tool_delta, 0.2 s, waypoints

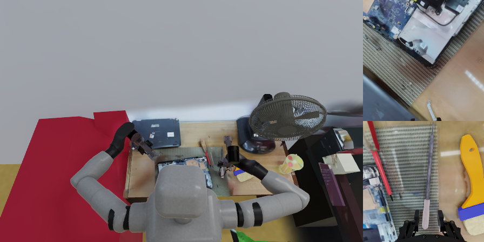R 247 1230 467, -1 99 15, 100 1 -4, 32. L -225 1231 578, 19 98 7, -69 18 -70, 38. Camera 1293, -1 84 54, 100 1 0

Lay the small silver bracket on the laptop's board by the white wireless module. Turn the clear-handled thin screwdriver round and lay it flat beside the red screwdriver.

R498500508500496502499 L499501503494498511499
